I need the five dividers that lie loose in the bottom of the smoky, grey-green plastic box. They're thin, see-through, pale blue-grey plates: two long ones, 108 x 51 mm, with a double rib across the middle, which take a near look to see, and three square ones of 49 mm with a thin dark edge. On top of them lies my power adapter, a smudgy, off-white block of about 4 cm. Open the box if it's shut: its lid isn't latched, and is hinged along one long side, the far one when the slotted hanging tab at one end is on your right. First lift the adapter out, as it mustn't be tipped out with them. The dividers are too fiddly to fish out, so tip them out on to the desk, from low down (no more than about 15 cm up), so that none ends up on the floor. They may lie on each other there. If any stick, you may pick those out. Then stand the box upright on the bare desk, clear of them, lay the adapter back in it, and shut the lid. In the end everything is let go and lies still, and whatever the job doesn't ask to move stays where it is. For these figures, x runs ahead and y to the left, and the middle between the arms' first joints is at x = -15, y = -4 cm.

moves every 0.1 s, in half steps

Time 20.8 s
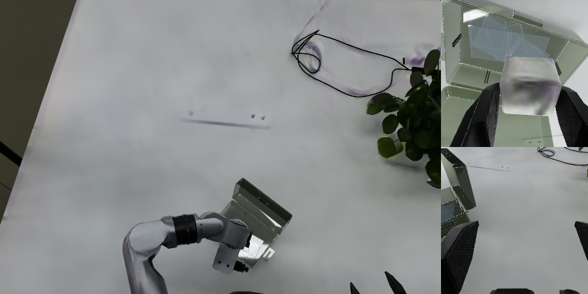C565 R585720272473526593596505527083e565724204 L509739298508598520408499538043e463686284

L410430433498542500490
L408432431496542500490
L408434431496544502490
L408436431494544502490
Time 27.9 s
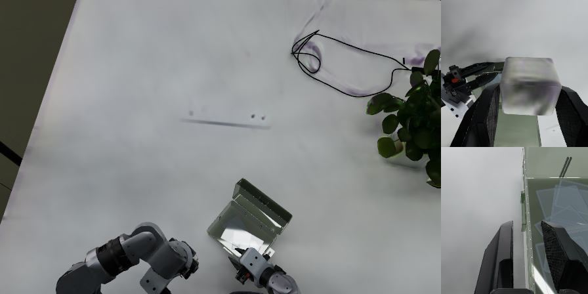C565 R510757291433550555564500577015e560734225 L483719282514598515428499570043e440675264

R500506498498500498477
R502504498498500500493
R502504498498500500493
R502504498498500500493
R512480505491490487493
R525454510486482477493
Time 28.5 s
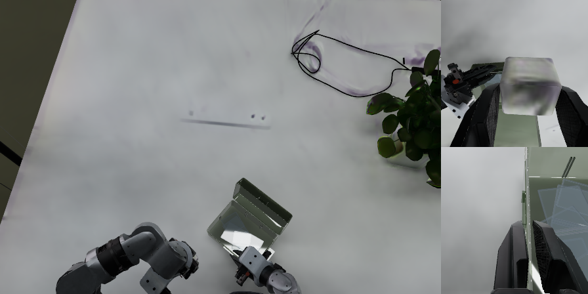C565 R510757291433552553562501579008e560734227 L483719282514598515428499570043e440675264

R539444515483476469493
R543444514486474471493
R551458516485474469493
R558464521485474469493
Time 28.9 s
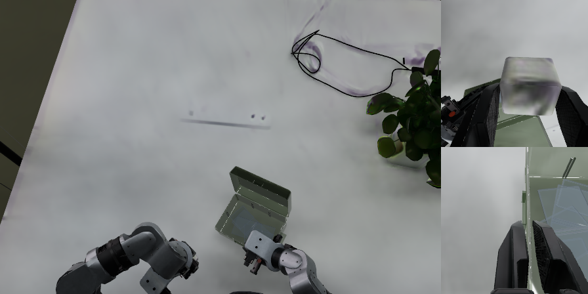C565 R519748294439572535546496589008e569727248 L483719282514598515428499570043e440675264

R560468525487476469493
R563472531489476467493
R565474531491474469493
R567474535493472468493
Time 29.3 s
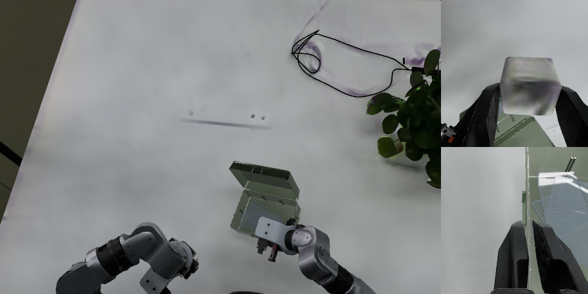C565 R531744299452586520531495595008e577713259 L483719282514598515428499570043e440675264

R567474539497472468493
R568474541499472466493
R572474540501472466493
R576474546505472463493
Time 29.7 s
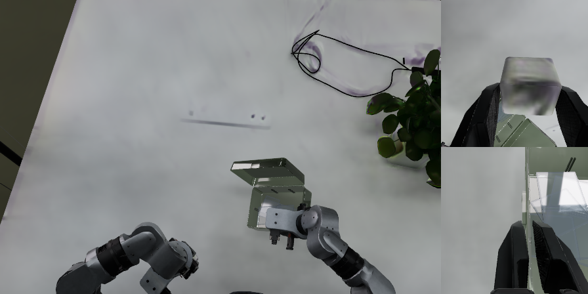C565 R541742303466593510515495599008e580703263 L483719282514598515428499570043e440675264

R576474546507472463493
R576474548509472463493e501444514
R576474548511472463493e501448512
R574476544511472465493
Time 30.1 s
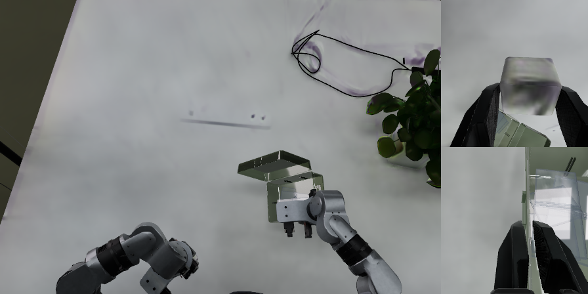C565 R554739309487599508496492600008e580694266 L483719282514598515428499570043e440675264

R565480539511472467493
R568476545515472465493
R566474545519472464493
R564474545521472466493
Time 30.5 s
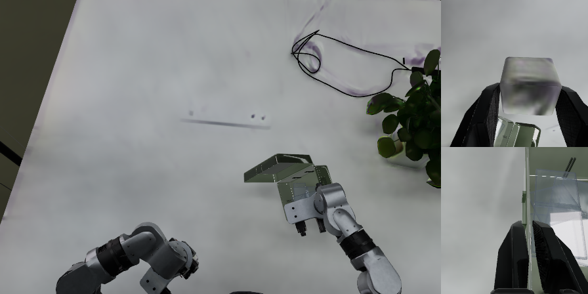C565 R564740313505599509477492597008e579691267 L483719282514598515428499570043e440675264

R556476542523472466493e504470498
R554474542523472466493e504470498
R547476536523474466493
R541480533523472468493
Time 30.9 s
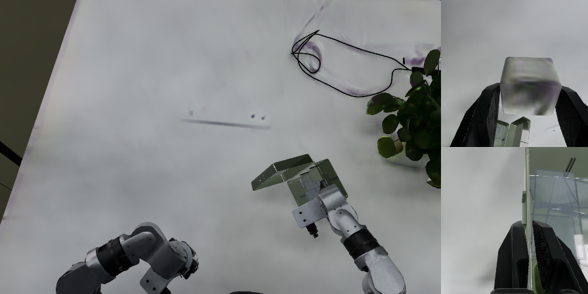C565 R574740318524595521456491590008e580688266 L483719282514598515428499570043e440675264

R537474535528472470493
R531474534530470469493
R525474530530470471493
R518472527532472471493
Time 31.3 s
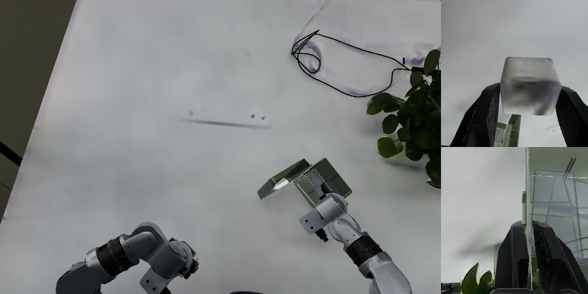C565 R579740321535586537439490579008e582688263 L483719282514598515428499570043e440675264

R512464525534472471493
R508456525536472473493
R506446524538472473493
R504440522538472475493
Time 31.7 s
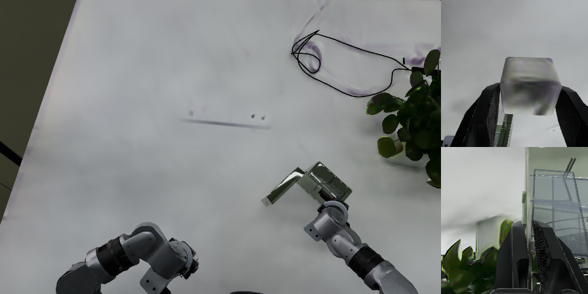C565 R580738322539575553427490568008e585688260 L483719282514598515428499570043e440675264

R500438522540472477493
R500440522540472477493
R498442522542470478493
R500442520542470478493
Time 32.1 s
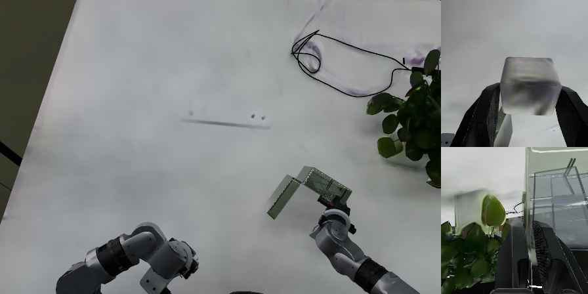C565 R581732323536557574414490550008e588687254 L483719282514598515428499570043e440675264

R498442520545472480493
R498444520545472480493
R497446518547470482493
R499446518547470482493
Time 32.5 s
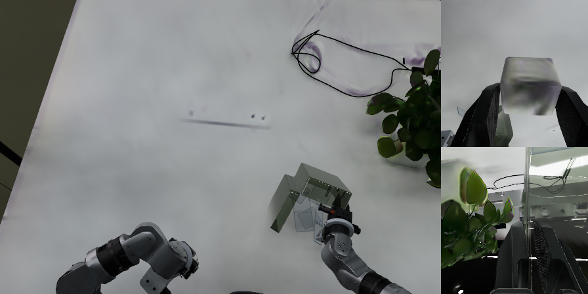C565 R580729323527538588406490533008e589688250 L483719282514598515428499570043e440675264

R499450516547470484493
R501450518549472486493
R503456516537482489493
R501460514524492494493
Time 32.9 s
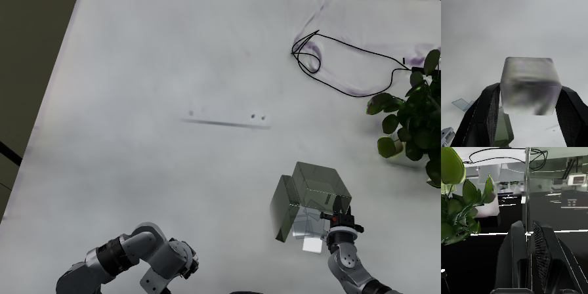C565 R579727324515520597402491517008e590691248 L483719282514598515428499570043e440675264

R503464512514498497493
R505470510510500497493
R505470512510500497493
R507472511510500497493
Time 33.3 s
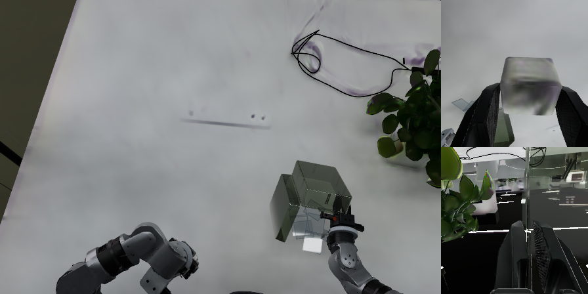C565 R579726324515519597402491517008e590691248 L483719282514598515428499570043e440675264

R505474510510500497493
R502482506506500500493
R502488504
R502494502
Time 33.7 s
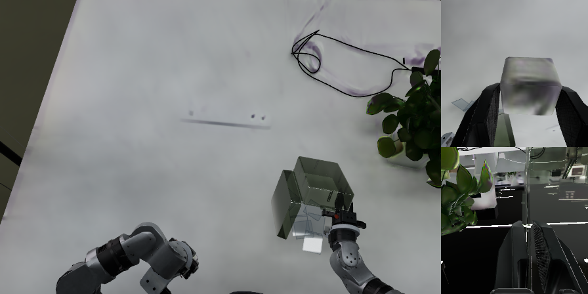C565 R580723325514514598402491516008e590691248 L483719282514598515428499570043e440675264

hold
hold
hold
R502494500486510503493
R502486500473518508493
